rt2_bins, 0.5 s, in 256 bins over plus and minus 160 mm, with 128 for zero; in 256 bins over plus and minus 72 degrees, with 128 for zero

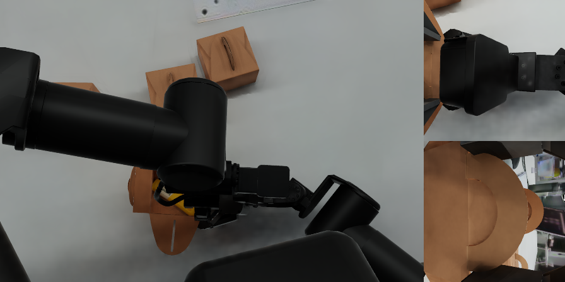R 237 72 44, 24 92 -31, 97 -26 1, 93. L 227 36 139, -1 -1 -100, -97 24 1, 68. Camera 148 39 1050, 17 -4 -98, -20 -98 0

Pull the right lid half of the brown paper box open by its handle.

0 129 128 128 128 128 128 43 125 117 125 128 128 128 107
